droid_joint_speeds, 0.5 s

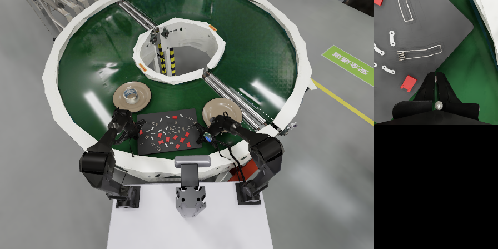R joints 29 100 -56 34 46 50, 255 -67 29, -2 44 -90, 73 62 29, 0. L joints -7 93 -61 0 62 -52, 285 268 47, -1 0 -100, -71 70 0, 2. Camera -138 11 997, 46 -2 -89, -4 -100 0

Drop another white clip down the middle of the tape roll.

[0.00, 0.00, 0.00, 0.00, 0.00, 0.00, 1.00, -0.01, -0.01, -0.02, 0.02, -0.01, 0.01, 1.00]
